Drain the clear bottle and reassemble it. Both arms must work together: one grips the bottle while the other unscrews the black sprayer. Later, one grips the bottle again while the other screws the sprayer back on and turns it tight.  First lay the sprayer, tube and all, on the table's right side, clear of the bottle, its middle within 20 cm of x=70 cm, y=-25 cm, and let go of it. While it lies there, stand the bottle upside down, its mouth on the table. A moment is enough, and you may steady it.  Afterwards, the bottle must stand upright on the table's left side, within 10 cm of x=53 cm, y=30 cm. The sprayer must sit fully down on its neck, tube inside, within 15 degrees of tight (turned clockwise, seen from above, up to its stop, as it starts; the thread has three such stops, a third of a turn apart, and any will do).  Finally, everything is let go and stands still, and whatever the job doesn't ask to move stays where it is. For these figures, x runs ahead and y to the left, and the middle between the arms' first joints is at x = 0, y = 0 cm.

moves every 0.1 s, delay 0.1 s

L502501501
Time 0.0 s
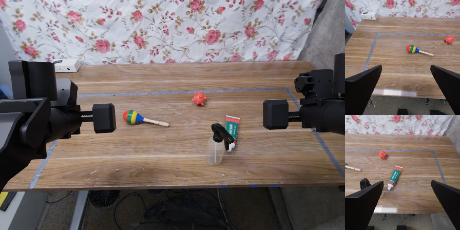C546 R570589339500564576600497502086 L442593337496566575600500506087

L506504506501502500500
L513508512502504500500
L522512516503506501500
L529516519504507501500
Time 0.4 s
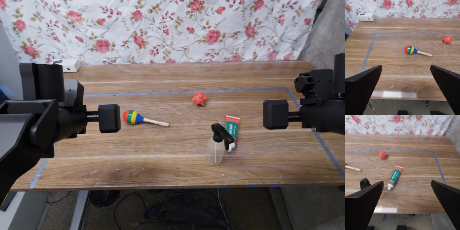C546 R570589339500564576600497502086 L445595340498565576600500502086

L536519520505508501500
L543523519506509500500
L549525516506510500500
L554527512506511500500
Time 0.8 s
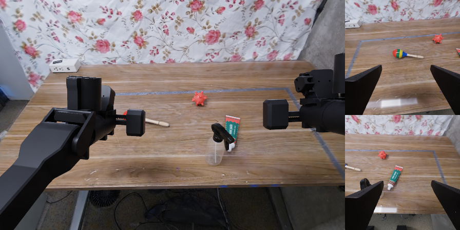C546 R570589339500564576600497502086 L460604348507560580600502490086

L557528506507512499500
L559529500508512498500
L560529493507512498500
L558528486507512498500
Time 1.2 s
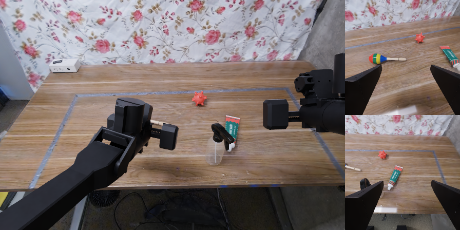C546 R570589339500564576600497502086 L483615350521552583597503474086

L555526480506512497500
L550524475506511496500
L545522471506511496500
L538519470505510496500
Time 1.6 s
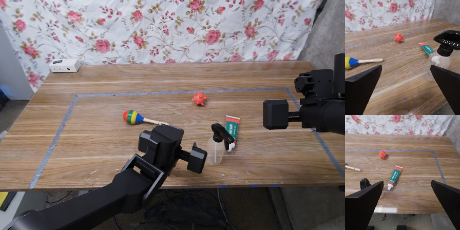C546 R570589339500564576600497502086 L505626341536543583591502459086

L532516471504509497500
L525513474503507497500
L519511478503506497500
L513508483502504498500
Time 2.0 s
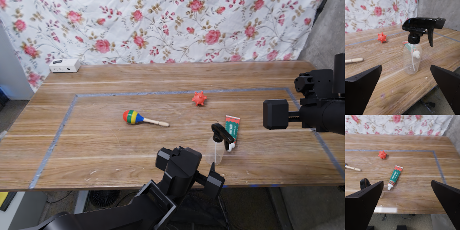C546 R570589339500564576600497502086 L518632329548536580585501448086

L507504490501502499500
L503501496
hold
hold
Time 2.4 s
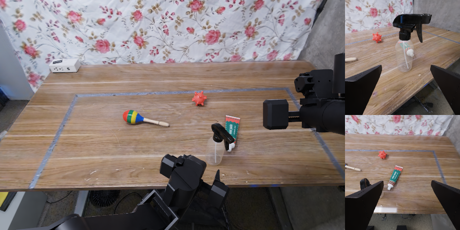C546 R570589339500564576600497502086 L520633327550535579584501446086

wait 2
L503500502501501499500
L507502508502500498500
L513504516503500497500
L519507523505500497500
L522512527506500496500
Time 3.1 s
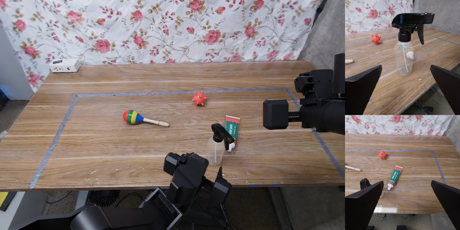C546 R570589339500564576600497502086 L523635331551531580584500447086

L521517529507500495500
L518521529508500495500
L515525526508500496500
L511526522507500496500
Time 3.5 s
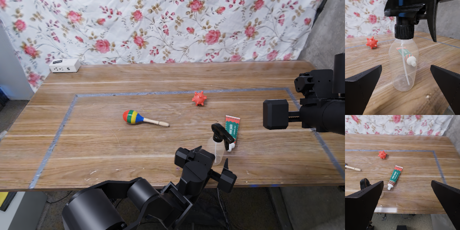C546 R570589339500564576600497502086 L531643343552520583585500447086

L508524517506500496500
L505519513505500497500
L502512507503500498500
L500505503
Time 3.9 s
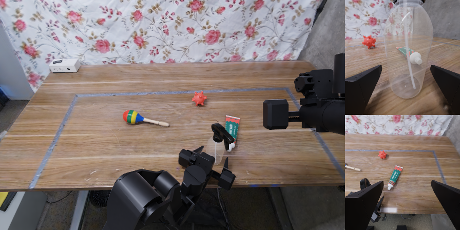C546 R570589339500564576600497502086 L533652349553512584585500447086

hold
hold
hold
hold
R500500500500500500470 L501500500500500500460
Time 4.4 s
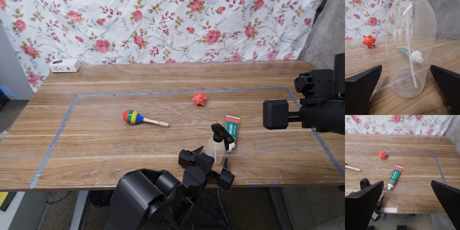C546 R570589339500564576600497502086 L533652349553511584585500447086

R500500500500500500470 L500500500500500500460
R500500500500500500483 L500499500500500500460
R500500500500500500505 L499501500500500500460
L500500500500500500460
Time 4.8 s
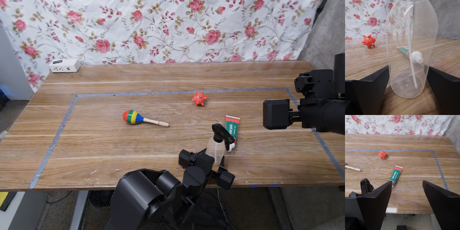C546 R570589339500564576600497502056 L533652349553511584584500446055

L500500500500500500460
L500499500500500500460
hold
hold
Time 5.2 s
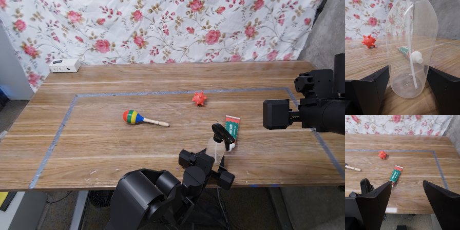C546 R570589339500564576600497502056 L533652349553511584584500446054

L500498500
L500497500
L500496500
L500495500
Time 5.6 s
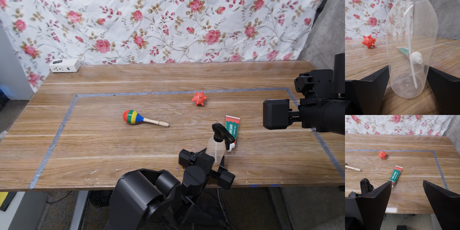C546 R570589339500564576600497502056 L533652349553511584584500446054

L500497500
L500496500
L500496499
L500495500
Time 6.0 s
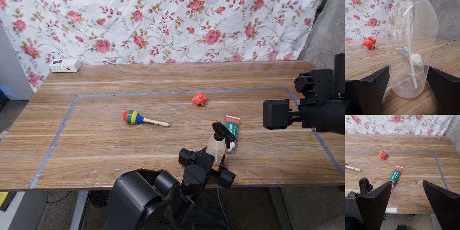C546 R570589339500564576600497502056 L533650349553511584584500446054

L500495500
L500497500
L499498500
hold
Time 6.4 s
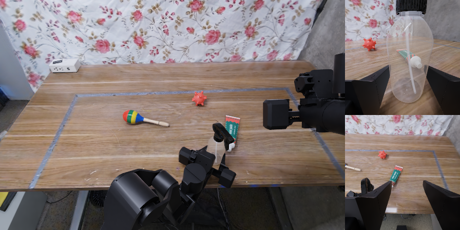C546 R570589339500564576600497502056 L534649349553511584584500446054

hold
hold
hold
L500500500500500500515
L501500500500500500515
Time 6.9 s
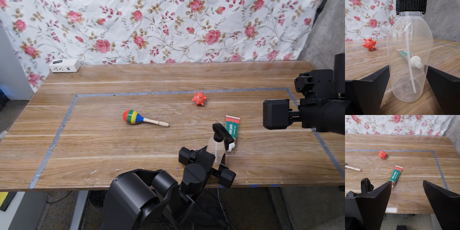C546 R570589339501564576600497502056 L533649349553511584584500446054

L500499501500500500514
hold
hold
hold
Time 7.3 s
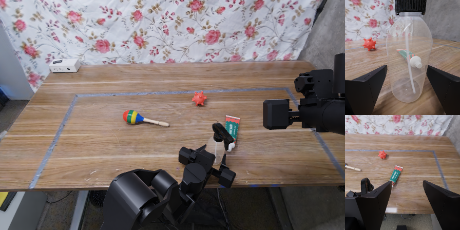C546 R570589339501564576600497502056 L533648349553511584584500446067

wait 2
L500503500
L500506501
L501506501
L501506500
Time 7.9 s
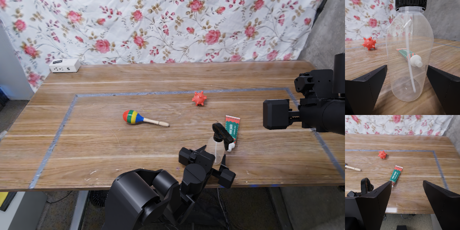C546 R570589339501564576600497502056 L533650349553511584584500446067

L501505500
L500505501
L501504501
L500502500500500500460
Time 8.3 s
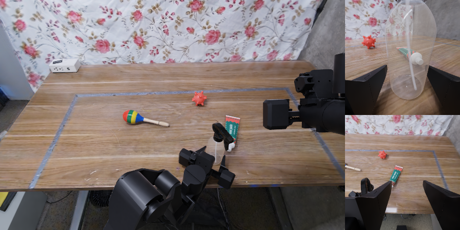C546 R570589339501564576600497502056 L534652350553511584584500446067

L500501500500500500460
L500501500500500500460
L500501499500500500460
L500500500500500500460
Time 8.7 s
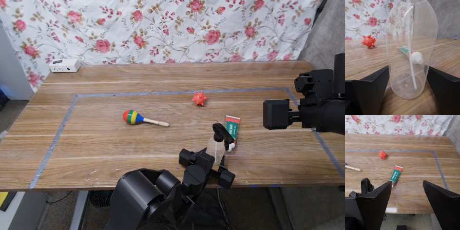C546 R570589339501564576600497502056 L534652350553511584584500446055

L500500500500500500460
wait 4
L500496500
L500492500
L500489500
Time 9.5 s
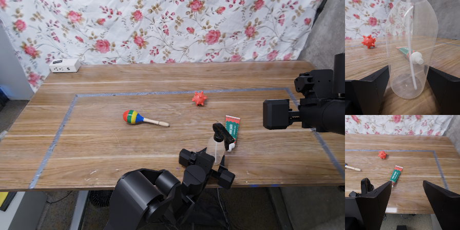C546 R570589339501564576600497502056 L534651350553511584584500446055

L500489500
L500493500
L499498500
hold
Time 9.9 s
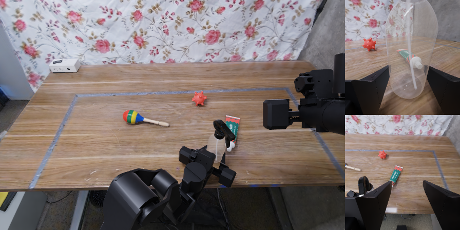C546 R570589339501564576600497502056 L534648350553511584584500446055

hold
L498496501502500502490
L493488506504501506490
L486478510508502511490
L478470513511503516490
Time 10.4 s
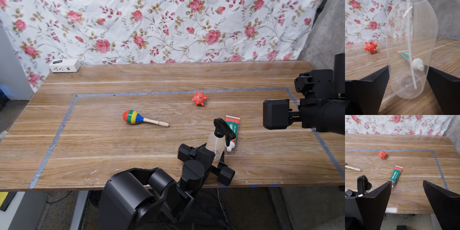C546 R570589339501564576600497502056 L532645351554511584584506446055

L472465513514504519490
L469464511515504520490
L468466508514503520490
L471470504513503518490
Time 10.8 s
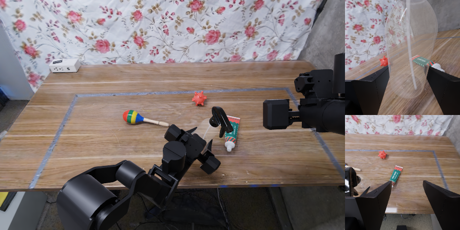C546 R570589339501564576600497502056 L521632356556510582575536445055

L476477502511503514490
L485486500507502509490
L494494499503501504490
L499498500
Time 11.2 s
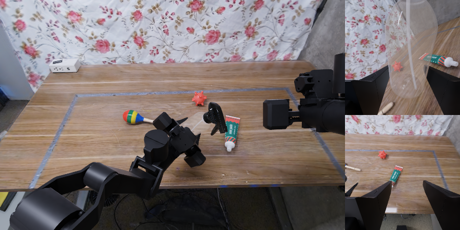C546 R570589339501564576600497502056 L513623357558510581565555447055

hold
hold
hold
R495500501499498501500
R481499504495493503500
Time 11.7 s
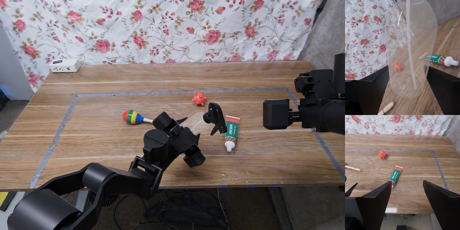C546 R570589339500565576600497502056 L512623357558510581565555447055

R462498507490487506500
R446498507486482509500
R438499503483480510500
R436499498482480510500
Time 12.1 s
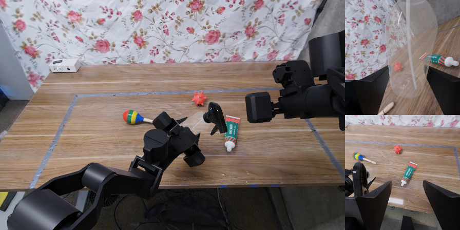C546 R554589342481574564598507521056 L513623357558510581565555447055

R441500494483482509500
R453500493486486507500
R470500494490492504500
R488499497496497502500
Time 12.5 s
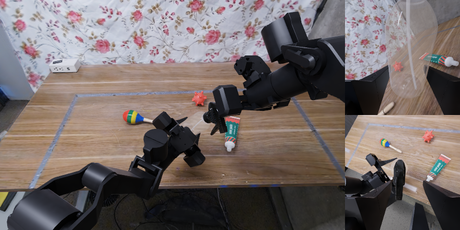C546 R532590340461582541589524538056 L513623357558510581565555447055

R498500499
hold
hold
hold
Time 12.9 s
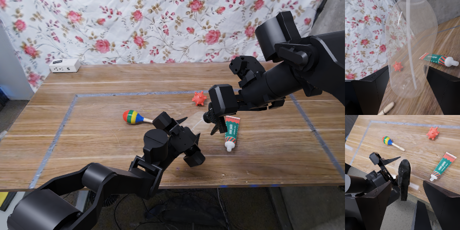C546 R531590340459583538589526538056 L513623357558510581565555447055

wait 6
R497503502 L500500500500500500505
R495507504499501501500
R494510504
R494510504498501501500
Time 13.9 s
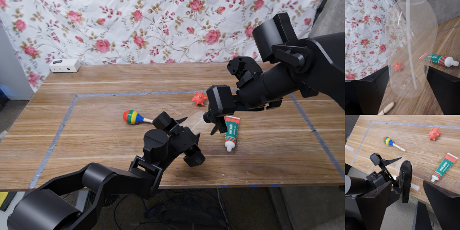C546 R529591341459583538589527538056 L513623357558510581565555447055

R494510504
R495509504499501501500
R495510504499501501495
R494510504499501501495
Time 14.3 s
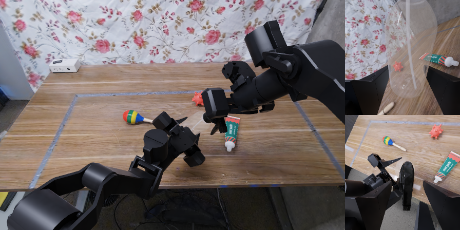C546 R527595342458583538589528536055 L513623357558510581565555447055

R494510504499501501490
R494510504499501501495
R497506503499501501495
R499503501499500500490
